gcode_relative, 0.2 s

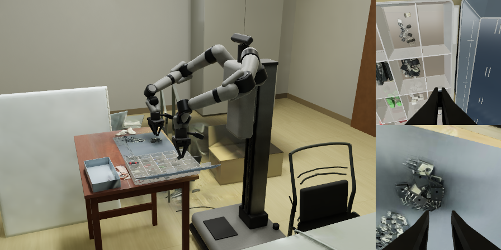R 420 -201 56, -1 0 -100, -24 97 1, 25. L 409 225 98, 4 17 -98, 2 99 17, 4. Camera 911 1702 823, -32 -88 -34, -94 34 0

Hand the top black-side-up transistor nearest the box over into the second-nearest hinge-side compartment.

T1 G91 G1 X-0.2 Y0.3 Z-4.1 A-0.1 B-0.1 C0.0 S24.5
T2 G91 G1 X0.5 Y3.3 Z-5.5 A1.1 B-0.2 C-0.5 S0.0
